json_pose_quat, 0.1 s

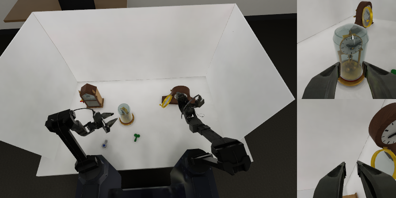R 370 -225 267, 95 17 -25, -20 -29 -94, 18. L 313 193 132, 54 -80 -26, -83 -55 -2, 39. Camera -163 -31 1092, 53 -1 -85, -6 -100 -2
{"right": {"position": [0.370, -0.225, 0.267], "rotation": [0.414, -0.667, 0.427, -0.449], "gripper": 0.018}, "left": {"position": [0.313, 0.193, 0.132], "rotation": [0.280, 0.696, -0.380, 0.541], "gripper": 0.039}}

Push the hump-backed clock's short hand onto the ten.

{"right": {"position": [0.369, -0.254, 0.245], "rotation": [0.340, -0.666, 0.350, -0.564], "gripper": 0.017}, "left": {"position": [0.314, 0.192, 0.132]}}
